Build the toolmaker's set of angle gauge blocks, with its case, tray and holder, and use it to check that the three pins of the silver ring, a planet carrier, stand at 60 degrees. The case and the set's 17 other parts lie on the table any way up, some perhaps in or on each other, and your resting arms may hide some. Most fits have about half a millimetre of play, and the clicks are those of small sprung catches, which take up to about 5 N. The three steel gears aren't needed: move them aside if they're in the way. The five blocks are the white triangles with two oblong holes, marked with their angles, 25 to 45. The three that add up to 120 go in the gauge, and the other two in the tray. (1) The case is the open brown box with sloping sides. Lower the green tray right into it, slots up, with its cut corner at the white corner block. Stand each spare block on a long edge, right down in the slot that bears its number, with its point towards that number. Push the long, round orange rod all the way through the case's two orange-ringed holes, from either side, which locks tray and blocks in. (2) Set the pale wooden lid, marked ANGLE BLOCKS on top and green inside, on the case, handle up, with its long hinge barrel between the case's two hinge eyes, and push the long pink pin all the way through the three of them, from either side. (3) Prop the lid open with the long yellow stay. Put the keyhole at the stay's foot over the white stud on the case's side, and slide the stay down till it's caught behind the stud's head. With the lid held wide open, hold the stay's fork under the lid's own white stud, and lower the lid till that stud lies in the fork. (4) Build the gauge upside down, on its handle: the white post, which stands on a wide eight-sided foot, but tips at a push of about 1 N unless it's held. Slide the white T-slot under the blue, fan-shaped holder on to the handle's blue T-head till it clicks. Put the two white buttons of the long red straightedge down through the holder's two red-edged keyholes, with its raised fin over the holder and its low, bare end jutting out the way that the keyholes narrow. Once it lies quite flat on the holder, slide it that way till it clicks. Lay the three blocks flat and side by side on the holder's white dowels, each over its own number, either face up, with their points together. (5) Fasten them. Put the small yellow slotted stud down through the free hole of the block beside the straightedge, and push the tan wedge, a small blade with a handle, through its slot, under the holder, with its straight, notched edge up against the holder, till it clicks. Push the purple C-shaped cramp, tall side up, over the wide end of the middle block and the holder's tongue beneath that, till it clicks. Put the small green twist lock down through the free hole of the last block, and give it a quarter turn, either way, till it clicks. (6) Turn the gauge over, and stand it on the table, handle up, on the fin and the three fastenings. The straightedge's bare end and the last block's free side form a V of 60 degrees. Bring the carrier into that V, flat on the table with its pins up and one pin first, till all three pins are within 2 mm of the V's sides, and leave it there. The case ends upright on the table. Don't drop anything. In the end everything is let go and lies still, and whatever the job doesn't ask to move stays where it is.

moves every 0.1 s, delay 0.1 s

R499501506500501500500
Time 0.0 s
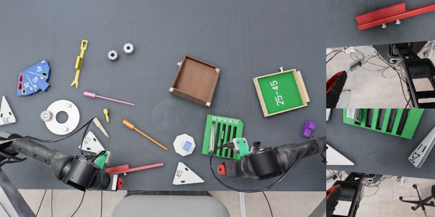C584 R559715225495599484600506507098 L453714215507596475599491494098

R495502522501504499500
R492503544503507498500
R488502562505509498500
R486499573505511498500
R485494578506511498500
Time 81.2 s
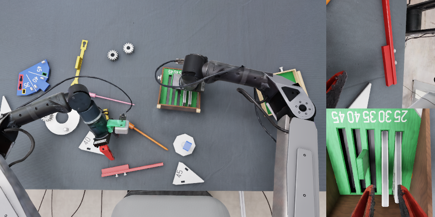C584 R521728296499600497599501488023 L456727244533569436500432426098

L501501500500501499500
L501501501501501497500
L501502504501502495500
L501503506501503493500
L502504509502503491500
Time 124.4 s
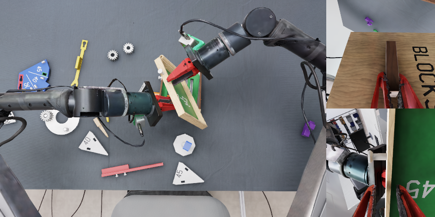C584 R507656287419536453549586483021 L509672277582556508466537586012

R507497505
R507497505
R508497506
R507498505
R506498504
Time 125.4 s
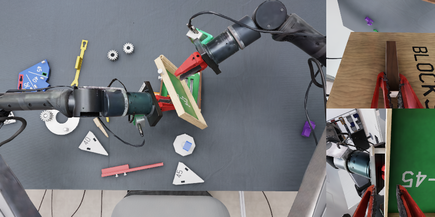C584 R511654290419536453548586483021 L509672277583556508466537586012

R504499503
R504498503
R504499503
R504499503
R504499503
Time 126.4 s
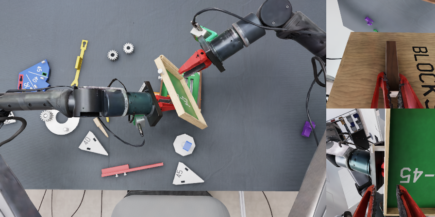C584 R514653291419536453548586483021 L509672277583556508466537586012

R504499502
R503499502
R502499502
R502500502
R502500501
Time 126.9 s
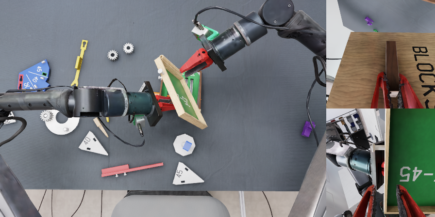C584 R514652291419536454548586483021 L509672277583556508466537586012

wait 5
L499502501496499500490
L498505503488494500490
L497509508477488500490
L496514510466484499490
L496516511459481499490
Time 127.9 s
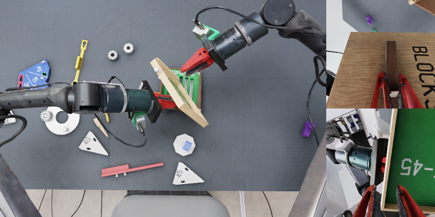C584 R515652291419536454548586483021 L507674279582557503455561566012

L496516512455478499490
L497514512453478498490
L497512511454479498490
L497511511457480498490
L498508509463484498490
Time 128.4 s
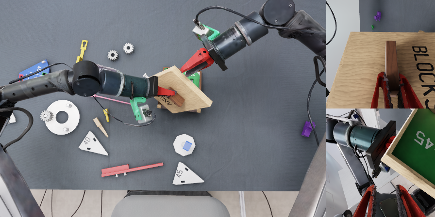C584 R515652291419536454548586483021 L505679285585552492448583482012

L499506507471488498490
L501504503482493499490
L501503499492498500490
L501502497497500500490
L501502498
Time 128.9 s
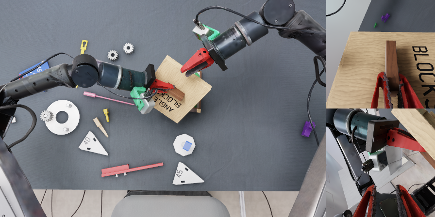C584 R515652291419536454548586483021 L505680288587547489453576454012

L501502498
L501501498
L501501498
L501501498
hold
L500502501494498499490
L500505507478491498490
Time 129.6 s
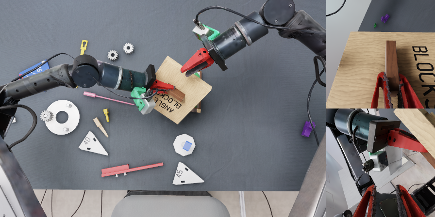C584 R515652291419536454548586483021 L505680288588546488454574451012

L499509515461483497490
L499512522451479495490
L498514524450479494490
L498515522456482494490
L498511513471489495490
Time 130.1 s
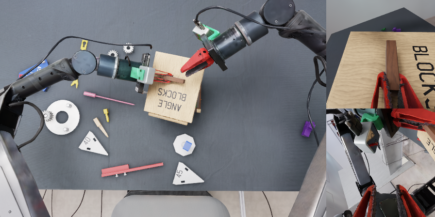C584 R515652291419536454548586483021 L504684298595528489485513402012

L500506505489496498490
hold
hold
hold
hold
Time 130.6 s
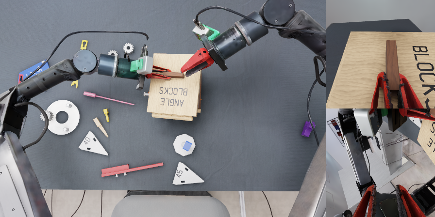C584 R515653291419536454549586483021 L504686299596525490489503401012

hold
R500502500502500499500
R500508498508498498500
R501516496517495498500
R502522494525491497500
R504526495531488496500
R505526498536486496500
R506524500539483497500
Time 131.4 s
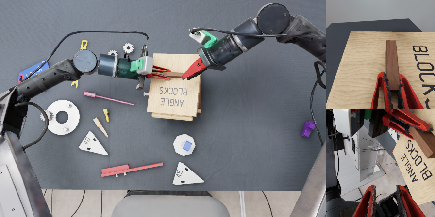C584 R517665291429561464552579532021 L504686299596525490489503401012

R507521503541481497500
R507516507541480497500
R505510508540478497500
R503505508538479497500
R501501507534480497500
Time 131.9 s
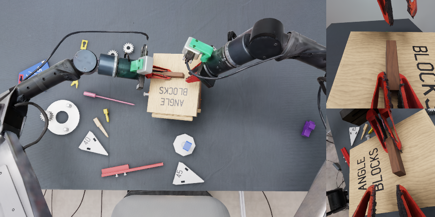C584 R519673295442581494531529591021 L504686299596525490489503401012

R501498506528483498500
R499497504520487499500
R499497502512492499500
R499498500505497500500
hold
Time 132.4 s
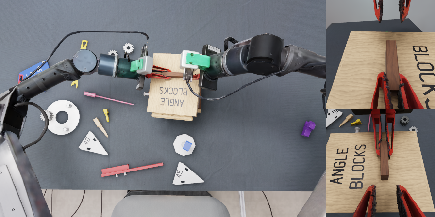C584 R519672297444583509512498599021 L504686299596525490489503401012

hold
hold
hold
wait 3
R497505501500500500507
R494509502500501500507
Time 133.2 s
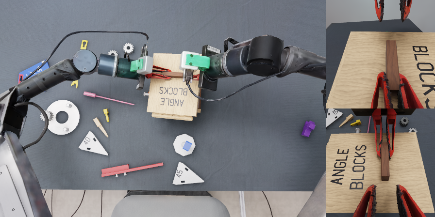C584 R519672297444582510512496599024 L504686299596525490489503401012

R492511502
R493509499
R493509499
R493509500
R493510500
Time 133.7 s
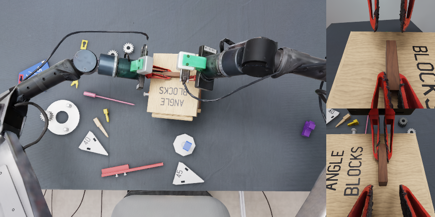C584 R517676298444582510512496599027 L504686299596525490489503401012

R493509500
R495507500
R495506500
R496506501
R495507501
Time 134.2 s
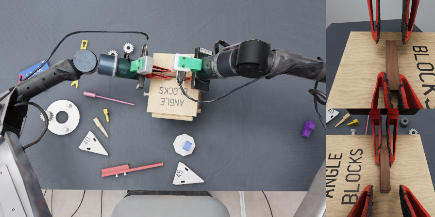C584 R515678298444582510512496599027 L504686299596525490489503401012

R495507501
R496505500
R497505500
R497505501
R496505501
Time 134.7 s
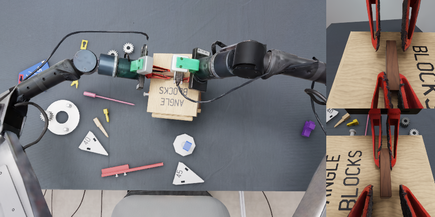C584 R514680298444582510512496599027 L504686299596525490489503401012

R497505501
R497505500
R497504501
R497504501
R497504501
